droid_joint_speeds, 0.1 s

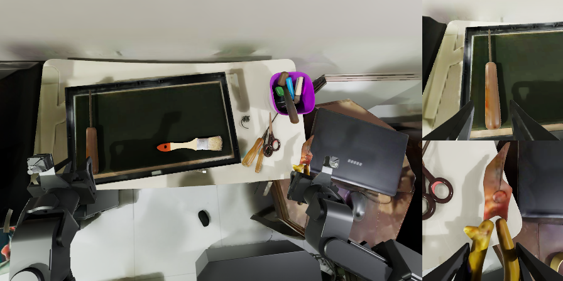R joints -50 -1 65 -68 -32 -77 72, 551 -20 152, 48 -15 -86, -34 -94 -2, 52. L joints 52 -49 -31 44 53 -18 -40, 631 543 251, 78 -1 -63, -2 -100 0, 41. Camera 562 302 768, 18 -11 -98, -9 -99 10

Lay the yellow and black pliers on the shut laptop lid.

[0.00, 0.06, 0.05, -0.09, 0.00, 0.00, 0.02, 0.56, -0.06, -0.01, 0.05, 0.06, 0.06, 0.08, 0.01, 0.59]
